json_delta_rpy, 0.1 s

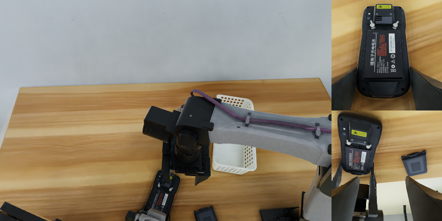R 117 0 109, -3 -1 -100, -15 -99 2, 67. L 48 74 18, 87 -39 -30, -40 -91 1, 72. Camera -52 85 725, 52 -8 -85, -8 -100 4

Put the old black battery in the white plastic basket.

{"right": {"position": {"x": -4.4, "y": 8.5, "z": -6.1}, "rotation": {"roll": 0.0, "pitch": -0.1, "yaw": -1.8}}, "left": {"grip": 0.35}}
